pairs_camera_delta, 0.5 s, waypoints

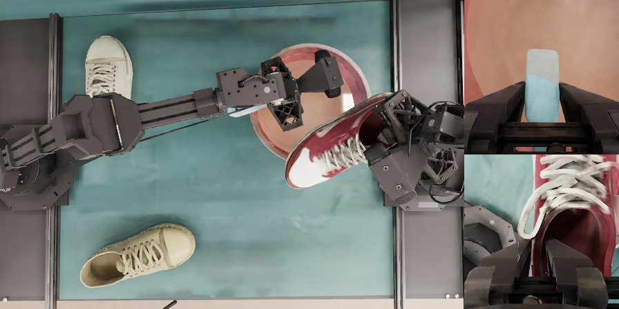R 274 -24 620, -17 6 98, -59 -81 -5, 11. L 121 -132 801, 23 -7 97, 31 95 0, 30. Camera 854, 0 -3 -100

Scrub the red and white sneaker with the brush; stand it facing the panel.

R: position x=+0 y=+0 z=+0 rotation rx=+0.2 ry=+0.1 rz=+0.0 grip=-11 | L: position x=+0 y=-1 z=-6 rotation rx=+0.0 ry=+0.5 rz=-0.3 grip=-30
